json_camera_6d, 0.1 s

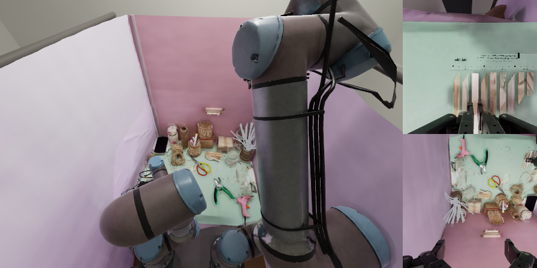R 209 -162 539, 2 30 96, -100 -4 3, 88. L -231 359 1004, -1 70 71, -99 -8 6, 9. Camera 987, 1 -70 -71
{"right": {"position": [0.209, -0.162, 0.539], "rotation": [-0.043, 0.955, -0.294, -0.999, -0.035, 0.033], "gripper": 0.088}, "left": {"position": [-0.231, 0.359, 1.004], "rotation": [-0.102, 0.705, -0.702, -0.995, -0.082, 0.062], "gripper": 0.009}}

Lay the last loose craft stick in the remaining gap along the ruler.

{"right": {"position": [0.209, -0.162, 0.538], "rotation": [-0.044, 0.955, -0.294, -0.999, -0.035, 0.033], "gripper": 0.088}, "left": {"position": [-0.231, 0.360, 1.003], "rotation": [-0.102, 0.709, -0.698, -0.995, -0.082, 0.062], "gripper": 0.021}}
